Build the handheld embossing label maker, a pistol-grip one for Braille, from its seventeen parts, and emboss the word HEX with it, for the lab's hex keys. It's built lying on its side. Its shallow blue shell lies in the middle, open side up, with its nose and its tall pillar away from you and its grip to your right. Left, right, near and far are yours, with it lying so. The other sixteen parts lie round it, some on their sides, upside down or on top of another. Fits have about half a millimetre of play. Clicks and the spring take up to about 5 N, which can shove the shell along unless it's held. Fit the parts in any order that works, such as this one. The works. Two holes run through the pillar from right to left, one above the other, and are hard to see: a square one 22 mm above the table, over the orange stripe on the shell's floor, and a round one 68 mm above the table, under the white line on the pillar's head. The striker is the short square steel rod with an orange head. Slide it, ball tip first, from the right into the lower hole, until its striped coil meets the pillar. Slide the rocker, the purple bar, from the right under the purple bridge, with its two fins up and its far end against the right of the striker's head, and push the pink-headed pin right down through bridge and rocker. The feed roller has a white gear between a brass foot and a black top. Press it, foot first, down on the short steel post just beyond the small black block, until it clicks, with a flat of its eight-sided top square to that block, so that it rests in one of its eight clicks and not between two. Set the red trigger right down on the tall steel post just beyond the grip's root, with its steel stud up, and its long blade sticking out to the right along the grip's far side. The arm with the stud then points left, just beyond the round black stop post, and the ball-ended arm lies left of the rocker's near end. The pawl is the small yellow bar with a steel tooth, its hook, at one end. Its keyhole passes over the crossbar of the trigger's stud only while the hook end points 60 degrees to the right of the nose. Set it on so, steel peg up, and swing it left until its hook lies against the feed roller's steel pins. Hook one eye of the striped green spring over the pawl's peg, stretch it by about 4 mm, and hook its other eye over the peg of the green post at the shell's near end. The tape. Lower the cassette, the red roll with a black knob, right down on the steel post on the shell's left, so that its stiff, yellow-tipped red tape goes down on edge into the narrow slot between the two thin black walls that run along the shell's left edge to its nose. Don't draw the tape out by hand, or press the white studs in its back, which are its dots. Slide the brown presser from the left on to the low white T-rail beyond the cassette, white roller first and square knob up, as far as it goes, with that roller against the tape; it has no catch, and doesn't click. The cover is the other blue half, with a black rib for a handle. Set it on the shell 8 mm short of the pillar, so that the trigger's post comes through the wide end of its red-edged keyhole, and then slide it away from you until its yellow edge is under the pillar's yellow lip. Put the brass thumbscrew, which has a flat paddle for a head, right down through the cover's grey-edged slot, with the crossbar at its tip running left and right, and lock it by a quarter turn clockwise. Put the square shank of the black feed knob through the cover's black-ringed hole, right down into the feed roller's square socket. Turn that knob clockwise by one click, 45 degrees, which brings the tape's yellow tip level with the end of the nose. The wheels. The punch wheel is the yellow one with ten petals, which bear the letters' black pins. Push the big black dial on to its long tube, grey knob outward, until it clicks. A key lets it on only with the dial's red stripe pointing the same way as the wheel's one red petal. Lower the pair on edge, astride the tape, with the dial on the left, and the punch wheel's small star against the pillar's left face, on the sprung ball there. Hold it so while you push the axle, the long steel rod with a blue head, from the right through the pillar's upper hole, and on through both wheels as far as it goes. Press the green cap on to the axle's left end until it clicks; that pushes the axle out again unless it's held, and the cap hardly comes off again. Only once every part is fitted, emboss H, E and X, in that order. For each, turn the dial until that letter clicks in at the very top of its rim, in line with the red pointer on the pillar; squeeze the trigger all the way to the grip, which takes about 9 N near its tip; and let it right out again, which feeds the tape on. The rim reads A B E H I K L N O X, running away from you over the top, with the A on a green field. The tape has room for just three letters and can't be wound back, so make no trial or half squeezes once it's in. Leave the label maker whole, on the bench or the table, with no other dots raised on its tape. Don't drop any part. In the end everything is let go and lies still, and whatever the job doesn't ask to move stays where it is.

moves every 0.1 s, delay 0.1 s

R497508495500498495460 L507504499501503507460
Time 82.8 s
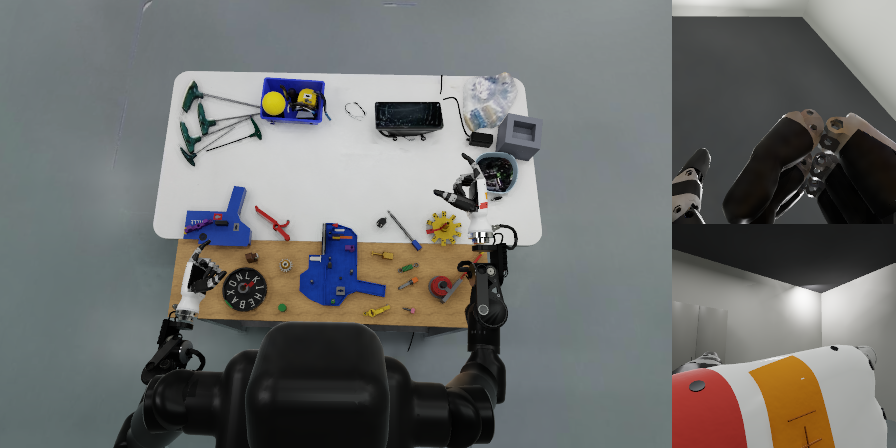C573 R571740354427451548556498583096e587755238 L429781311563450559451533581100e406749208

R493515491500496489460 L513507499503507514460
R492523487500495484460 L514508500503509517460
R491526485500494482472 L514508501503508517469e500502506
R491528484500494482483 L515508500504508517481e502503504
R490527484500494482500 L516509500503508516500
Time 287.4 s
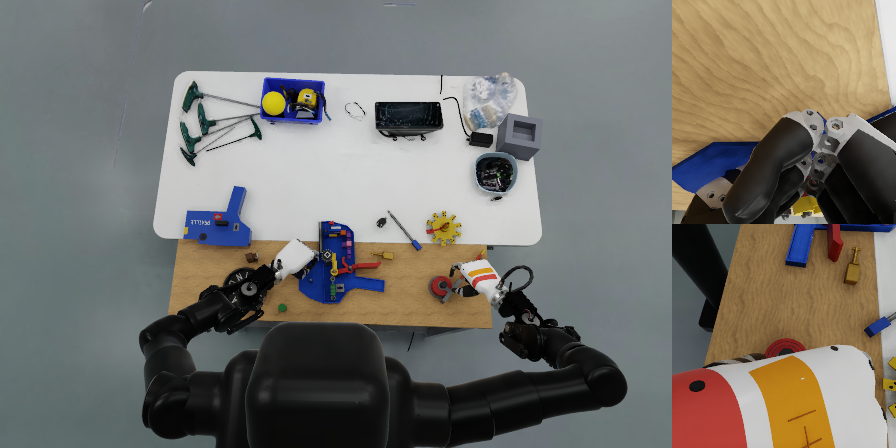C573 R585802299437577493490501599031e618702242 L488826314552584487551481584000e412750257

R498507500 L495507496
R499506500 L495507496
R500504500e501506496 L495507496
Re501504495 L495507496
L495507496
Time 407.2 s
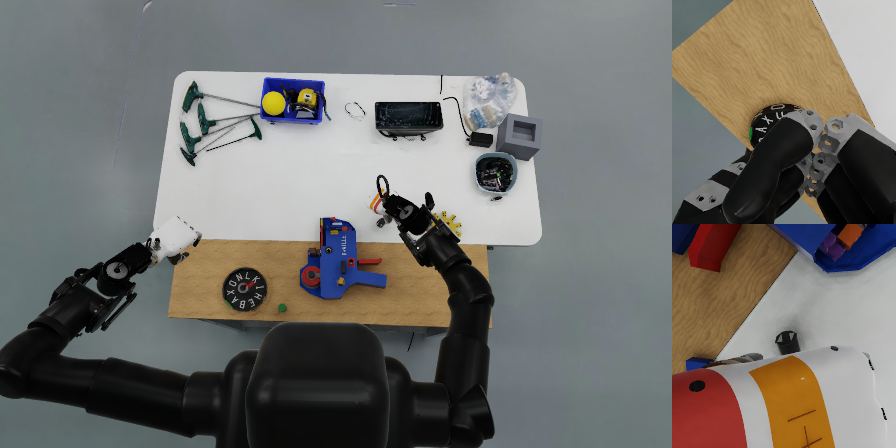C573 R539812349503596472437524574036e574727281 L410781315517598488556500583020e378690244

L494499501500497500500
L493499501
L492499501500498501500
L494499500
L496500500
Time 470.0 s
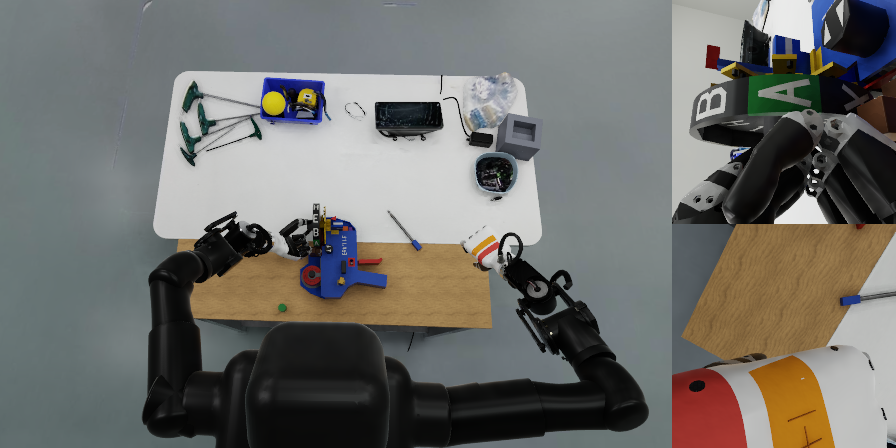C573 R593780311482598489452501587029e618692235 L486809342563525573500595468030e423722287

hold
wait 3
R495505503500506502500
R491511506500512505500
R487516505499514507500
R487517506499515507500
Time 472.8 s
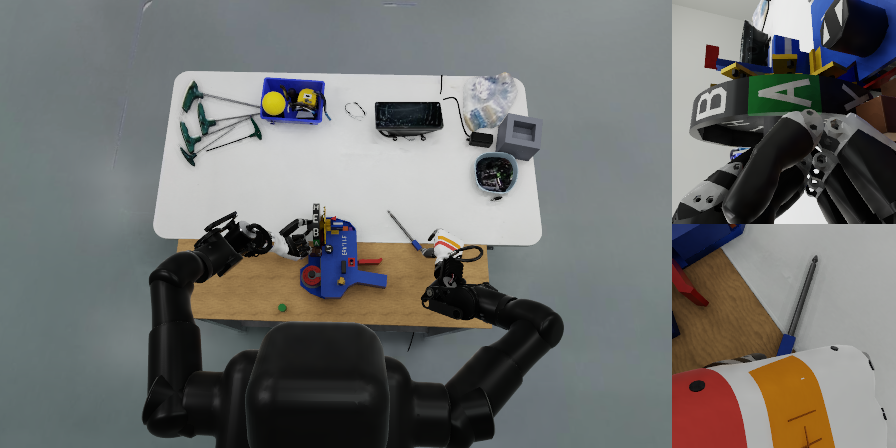C573 R569811328448580531557505582030e602720265 L486809342563525573500595468030e423722287

R498505501
R498506501
R498508501
R498506501
R499502500
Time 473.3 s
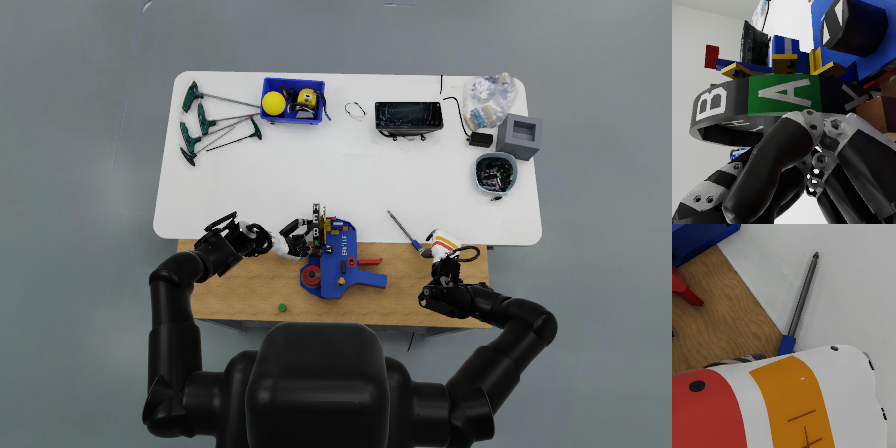C573 R569814329448580532557505582030e601723266 L486809342563525573500595468030e423722287

hold
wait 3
R499506501
R499512501500501501500
R497515501
R497513501
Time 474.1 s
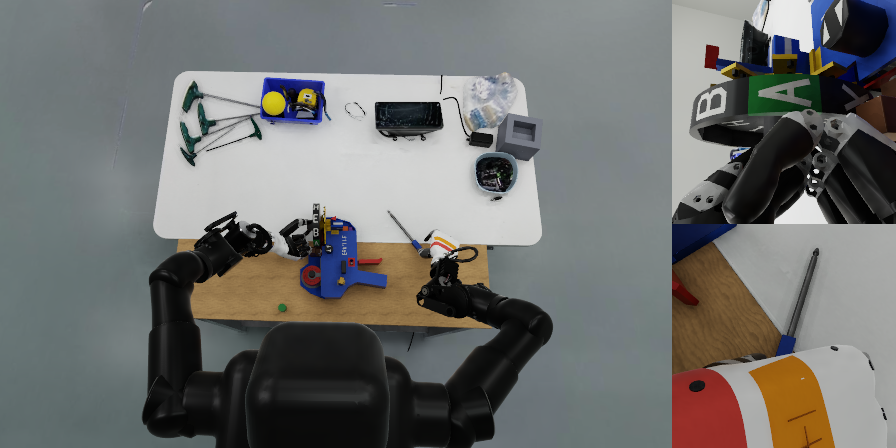C573 R568817330448579532558505581030e600725266 L486809342563525573500595468030e423722287

R496511501
R497509500
R498508500
R498508500e497511495
R498506500e498510494
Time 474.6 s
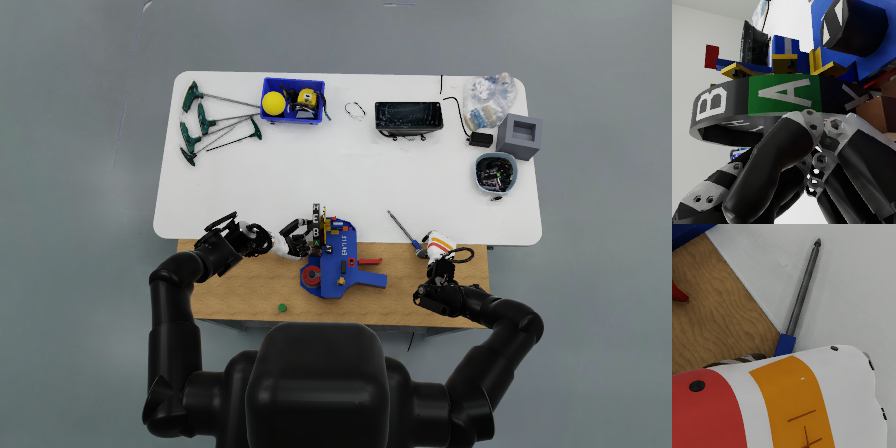C573 R567821330448579532558505581030e597729266 L486809342563525573500595468030e423722287

R499507498
R499507500
R498505500
R498502499
R499501499500500500468
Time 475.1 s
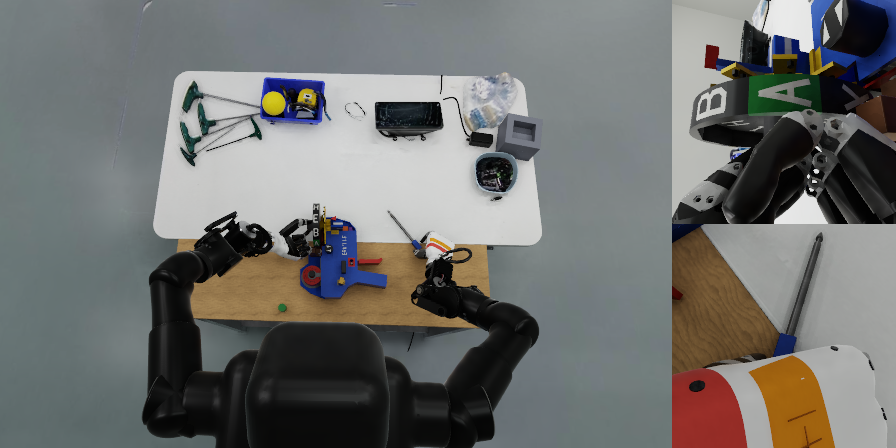C573 R567824331448579532558505581030e596732265 L486809342563525573500595468030e423722287

R500501500500500500468
R500501500500500500490
R499501499500500500490
R499501499500500500490
hold
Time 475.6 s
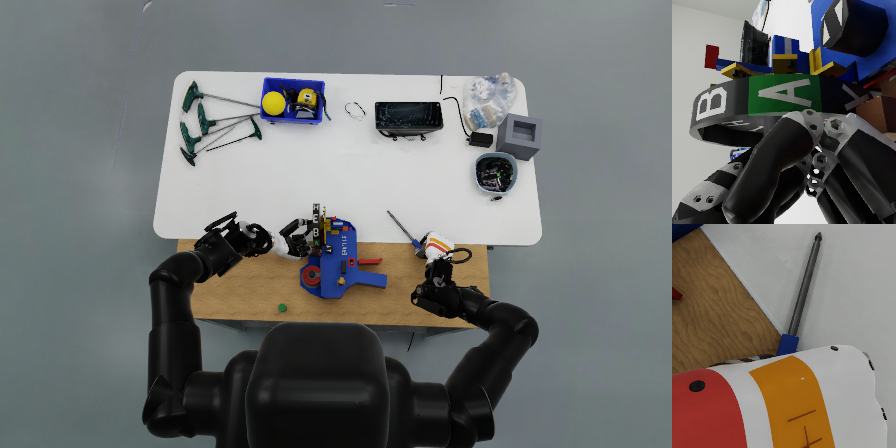C573 R567824331448579533558505581015e596732265 L486809342563525573500595468030e423722287

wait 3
R500491499
R500482499
R498474506501495500490
R495471510501489500490
R491476512501485500490
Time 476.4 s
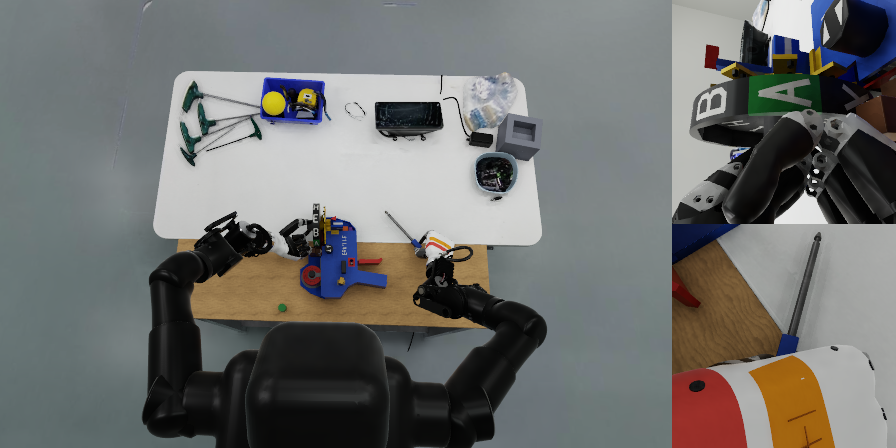C573 R565818330446579529554506584015e599728265 L486809342563525573500595468030e423722287

R490482513502483501490
R489486512502482501490
R491486513502483500490
R489486513502483500490
R489486513502482500490
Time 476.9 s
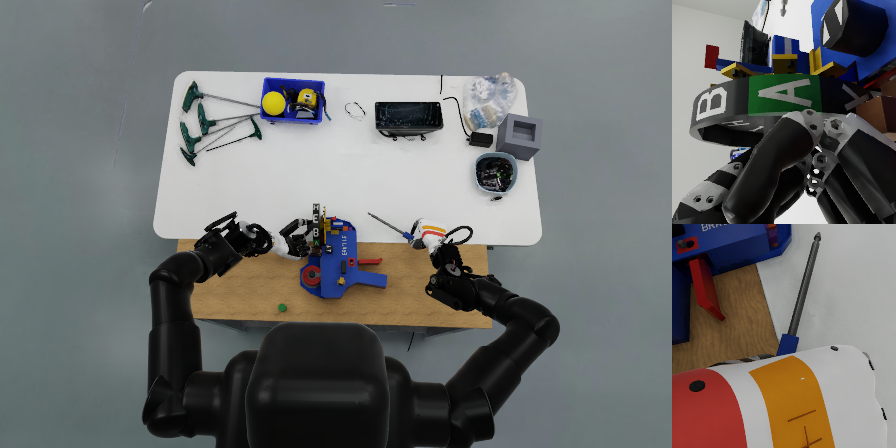C573 R558811334438578511525506597015e602721266 L486809342563525573500595468030e423722287

R490487513501482501490
R490486514501483501490
R489487514502483500490
R486487514502482501490
R487489513502482501490
